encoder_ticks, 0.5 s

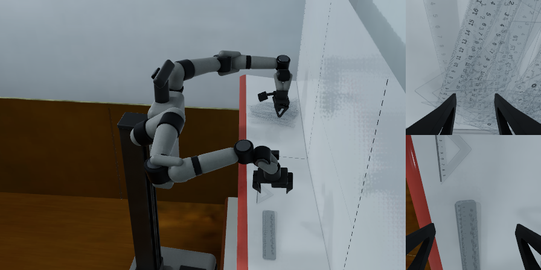R joints -36 78 -9 -117 7 21 -91, 510 -299 118, 11 25 -96, 99 2 12, 89. L joints -72 47 -50 -49 -26 -88 -78, 504 352 49, -3 6 -100, -19 98 6, 44. Torso joints 708. Base. Camera 489 -1516 1170, -16 81 -56, 98 19 0
1637,2931,1942,714,2130,2282,1009,89,1229,2578,1480,1487,1757,1046,1160,44,708,0,0,2048

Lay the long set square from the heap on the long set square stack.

1637,2931,1942,714,2130,2282,1009,89,1252,2569,1502,1485,1739,1040,1158,44,708,0,0,2048
